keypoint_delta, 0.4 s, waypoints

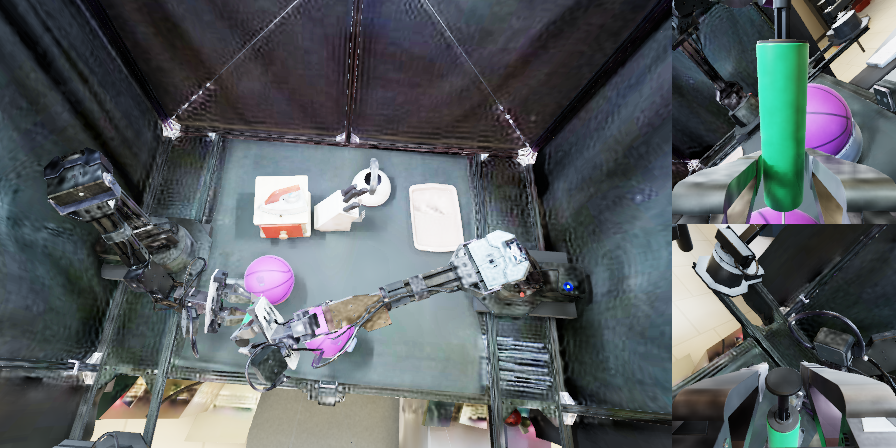R -178 778 67, -88 43 -19, -43 -59 68, 25. L -169 872 150, 98 10 -19, -21 65 -73, 24. Camera 1042, 2 92 39, 100 -2 0

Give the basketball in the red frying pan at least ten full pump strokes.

R494479485490490521512520487 L500499500506480516496512481
